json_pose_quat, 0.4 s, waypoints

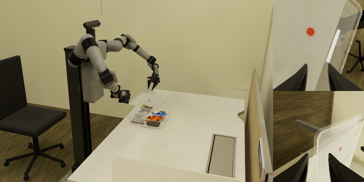R 177 176 51, 5 72 -69, -2 69 72, 31. L 274 428 77, -17 -53 -83, -84 -37 41, 31. Camera 943 -1638 850, -34 88 -34, 93 36 0
{"right": {"position": [0.177, 0.176, 0.051], "rotation": [0.026, 0.000, 0.919, 0.392], "gripper": 0.031}, "left": {"position": [0.274, 0.428, 0.077], "rotation": [0.283, 0.824, -0.486, 0.062], "gripper": 0.031}}

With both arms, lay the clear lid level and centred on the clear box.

{"right": {"rotation": [0.025, 0.000, 0.920, 0.392], "gripper": 0.032}, "left": {"position": [0.219, 0.469, 0.061], "rotation": [0.368, 0.898, -0.227, 0.088], "gripper": 0.032}}
